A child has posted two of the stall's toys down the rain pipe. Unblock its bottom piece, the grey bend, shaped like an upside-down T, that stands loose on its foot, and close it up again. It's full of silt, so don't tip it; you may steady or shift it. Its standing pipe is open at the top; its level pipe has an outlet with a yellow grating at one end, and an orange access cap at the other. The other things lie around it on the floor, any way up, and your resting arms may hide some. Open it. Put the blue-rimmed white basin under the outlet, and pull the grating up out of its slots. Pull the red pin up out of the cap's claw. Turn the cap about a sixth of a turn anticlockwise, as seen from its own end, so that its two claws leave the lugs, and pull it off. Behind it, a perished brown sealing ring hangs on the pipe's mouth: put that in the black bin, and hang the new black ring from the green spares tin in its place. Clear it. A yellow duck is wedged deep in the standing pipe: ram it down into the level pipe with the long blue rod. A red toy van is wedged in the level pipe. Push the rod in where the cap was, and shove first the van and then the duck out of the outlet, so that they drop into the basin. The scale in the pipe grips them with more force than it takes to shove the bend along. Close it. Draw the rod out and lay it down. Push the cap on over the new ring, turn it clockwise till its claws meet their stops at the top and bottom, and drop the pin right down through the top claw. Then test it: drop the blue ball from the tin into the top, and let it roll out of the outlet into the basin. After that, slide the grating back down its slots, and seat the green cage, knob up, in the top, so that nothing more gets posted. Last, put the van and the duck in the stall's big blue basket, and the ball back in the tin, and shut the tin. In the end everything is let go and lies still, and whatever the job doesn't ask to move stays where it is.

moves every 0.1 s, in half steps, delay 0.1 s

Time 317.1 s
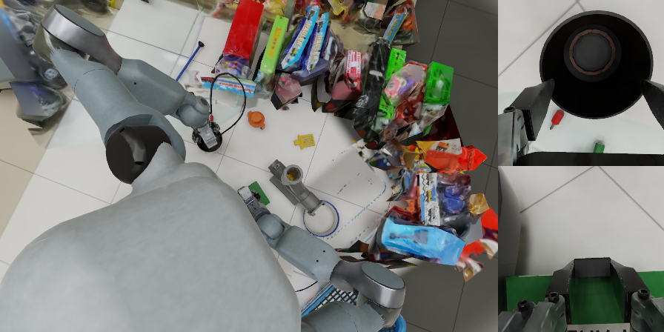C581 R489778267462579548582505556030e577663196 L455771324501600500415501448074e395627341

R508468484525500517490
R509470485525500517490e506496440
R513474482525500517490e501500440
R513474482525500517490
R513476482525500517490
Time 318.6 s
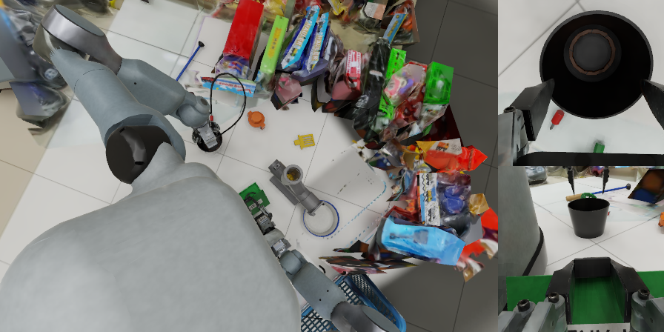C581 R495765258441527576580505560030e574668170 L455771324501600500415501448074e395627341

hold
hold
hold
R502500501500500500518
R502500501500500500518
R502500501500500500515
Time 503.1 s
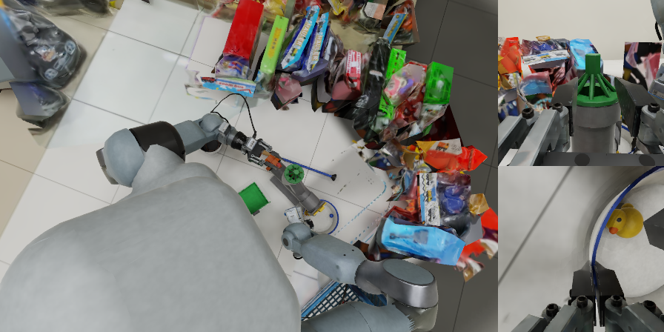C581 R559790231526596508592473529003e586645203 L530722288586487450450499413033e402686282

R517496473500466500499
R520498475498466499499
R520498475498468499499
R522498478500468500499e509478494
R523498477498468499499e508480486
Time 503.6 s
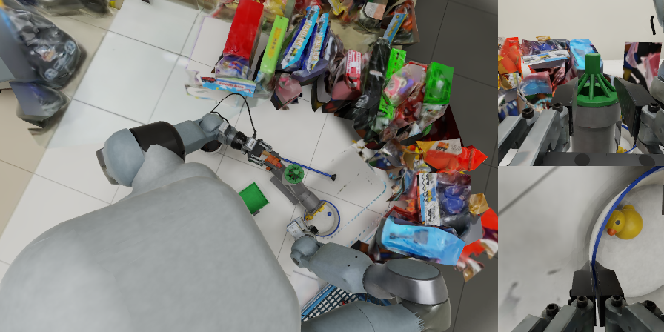C581 R563790225522596516579473555003e587639205 L530722288586487450450499413033e402686282

R519498484499482497499
R518498490501486498499
R517498491500484500499
R522498487498482499499
R518498494501486498499e507492485
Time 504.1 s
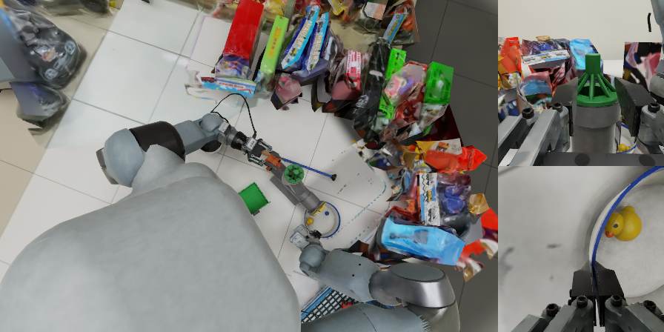C581 R567790222518596519567474569003e588636204 L530722288586487450450499413033e402686282

R516498493499486497499e505494480
R517498491498486499499
R513498494500488500499
R514498497501494498499
R507498500
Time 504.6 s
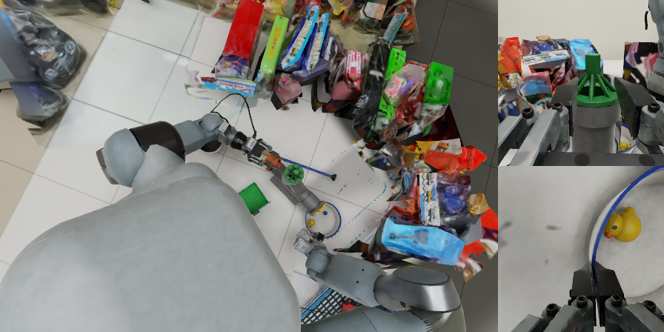C581 R570790220516596521558474577003e589634203 L530722288586487450450499413033e402686282

R505498503
R505498503
R505498503
R505498503
R505498503
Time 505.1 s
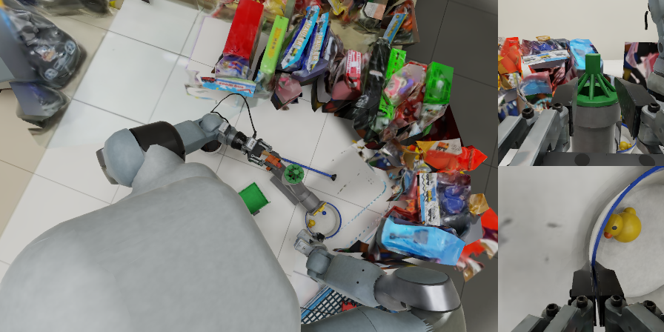C581 R570790220516596521558474577003e589634203 L530722288586487450450499413033e402686282

R503498502
hold
hold
hold
hold
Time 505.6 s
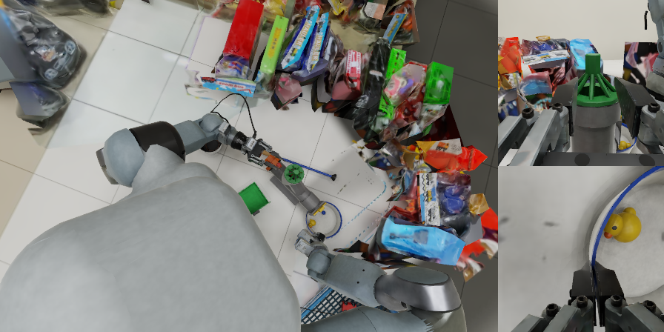C581 R571790220516596521558473577003e589634203 L530722288586487450450499413033e402686282

hold
hold
hold
hold
hold
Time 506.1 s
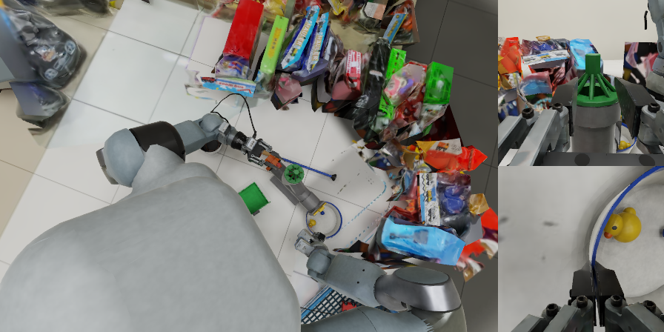C581 R571790220516596521558473577003e589634203 L530722288586487450450499413033e402686282

hold
hold
hold
hold
hold
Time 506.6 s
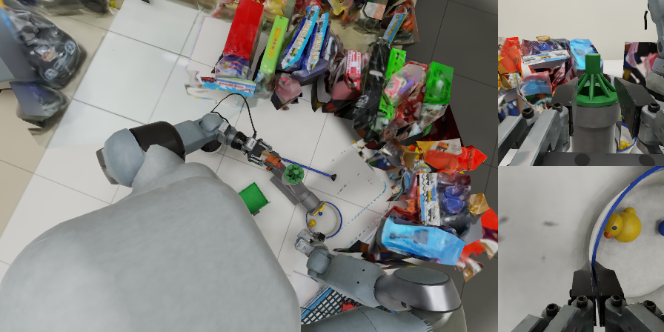C581 R571790220516596521558473577003e589634203 L530722288586487450450499413033e402686282

hold
hold
hold
hold
hold
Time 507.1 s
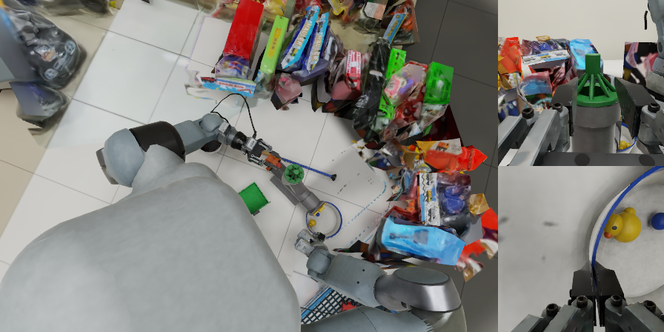C581 R571790220516596521558473577003e589634203 L530722288586487450450499413033e402686282

hold
hold
hold
hold
hold
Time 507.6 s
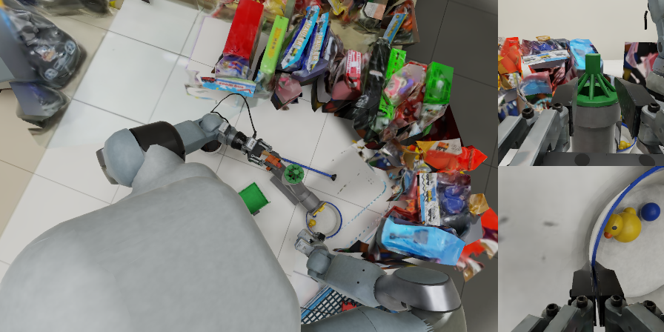C581 R571790220516596521558473577003e589634203 L530722288586487450450499413033e402686282

hold
hold
hold
hold
hold
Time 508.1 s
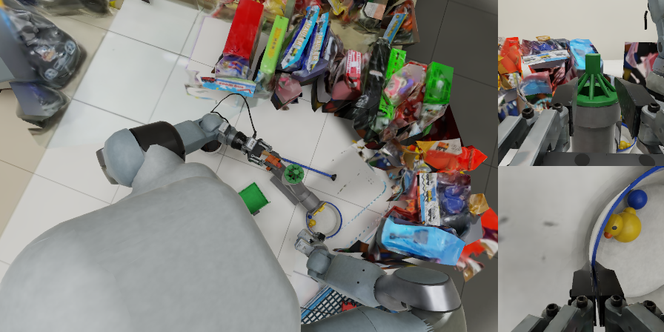C581 R571790220516596521558473577003e589634203 L530722288586487450450499413033e402686282

hold
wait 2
R500496500498500503499
R502494501499500506499
R505492503500500507499
R504492500499500509499
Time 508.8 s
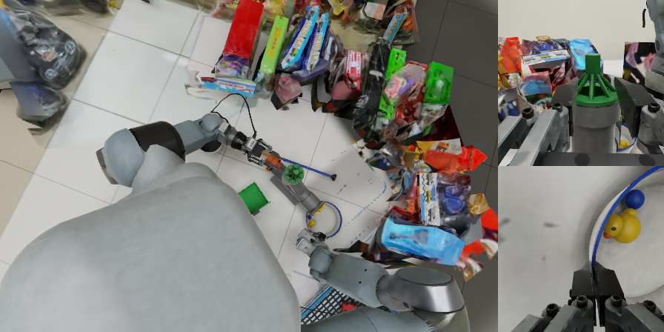C581 R570789220513597521558475578003e590633203 L530722288586487450450499413033e402686282

R511494497e505488484
R524496496e505494484
R531498495499502495498
R531500495499502495498
R531500495499502495499
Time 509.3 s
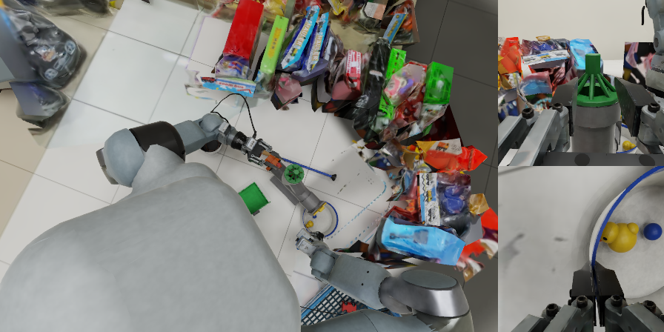C581 R567788221507597521559479578003e590631202 L530722288586487450450499413033e402686282

R531500495499502495499
R531500495499502495499
R530500497
R530500497
R530500497
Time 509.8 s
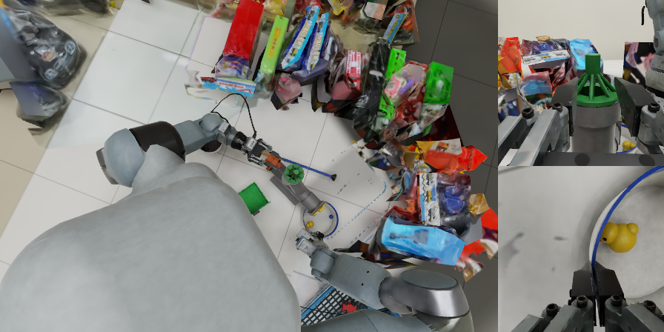C581 R567788221508598521559479578003e590631202 L530722288586487450450499413033e402686282

R530502497500502493499
R528504496501502491499
R525504497501502491499
R518506494500502493499
R511508493
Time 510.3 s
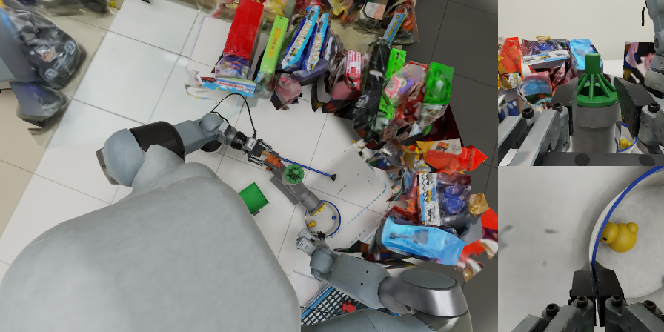C581 R570789221512597521558475578003e590632202 L530722288586487450450499413033e402686282

R506508494500500496499e500512484
R503508495500500496499e500514481
R499506497500502496499
R499504502
hold
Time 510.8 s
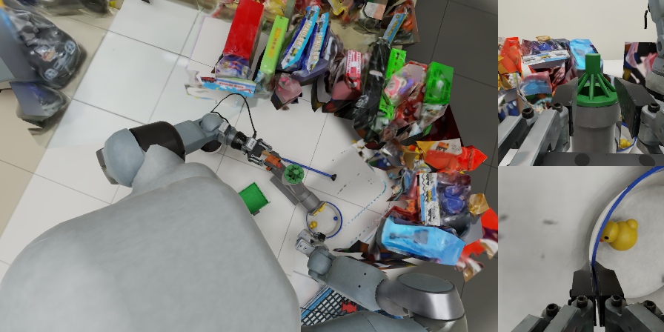C581 R571790220516596522557473578003e590634200 L530722288586487450450499413033e402686282

hold
hold
hold
hold
hold
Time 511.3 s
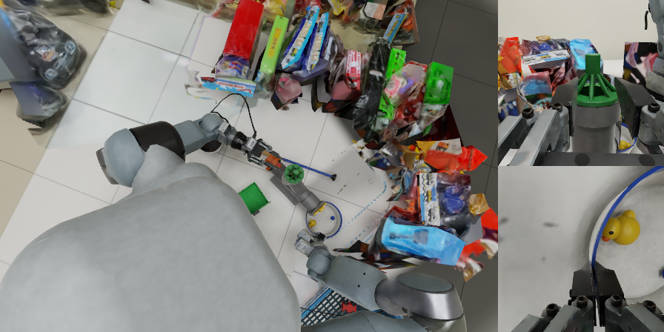C581 R571790220516596522557473578003e590635199 L530722288586487450450499413033e402686282

hold
hold
hold
hold
hold
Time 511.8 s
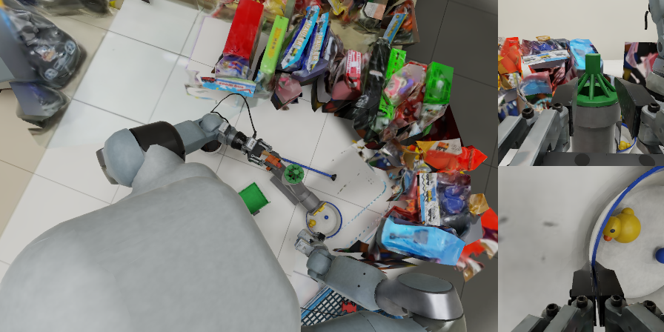C581 R571790220516596522557473577003e590635199 L530722288586487450450499413033e402686282

hold
hold
hold
hold
hold
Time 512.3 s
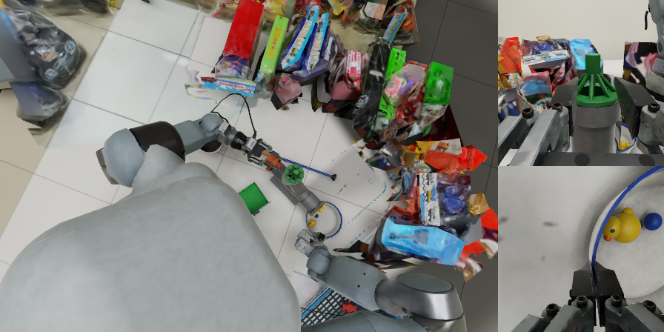C581 R571790220516596522557473577003e590635199 L530722288586487450450499413033e402686282

hold
hold
hold
hold
hold
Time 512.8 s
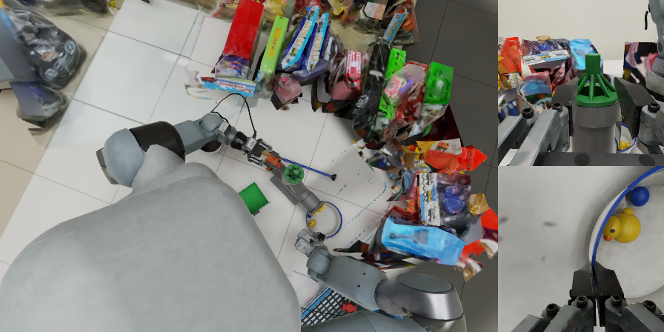C581 R571790220516596522557473577003e590635199 L530722288586487450450499413033e402686282

hold
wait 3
R499496502498504503499
R496492502498508508499
R497490505498510508499
R499488506498510508499
